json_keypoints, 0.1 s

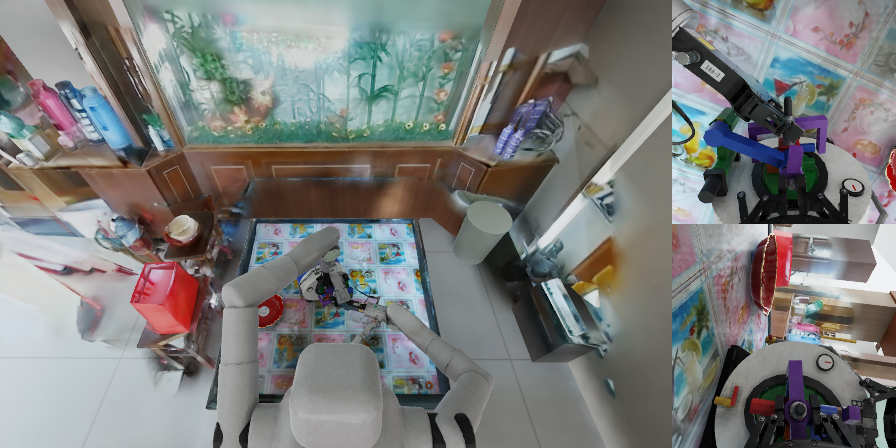R 465 24 111, 32 94 -13, -7 16 99, 24. L 499 44 174, 0 -2 -100, -44 90 -1, 9. Camera -72 14 1237, 64 0 -77, 2 -100 1
{"right": {"points": [427.1, -88.7, 126.5, 466.5, 20.7, 89.3, 463.5, 27.6, 132.8]}, "left": {"points": [499.1, 46.3, 294.2, 492.2, 57.5, 174.1, 505.2, 31.2, 174.4]}}

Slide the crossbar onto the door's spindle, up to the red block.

{"right": {"points": [426.3, -88.7, 126.8, 467.0, 19.1, 81.7, 463.0, 28.6, 140.9]}, "left": {"points": [499.1, 46.3, 294.2, 494.3, 53.3, 174.1, 503.1, 35.3, 174.4]}}
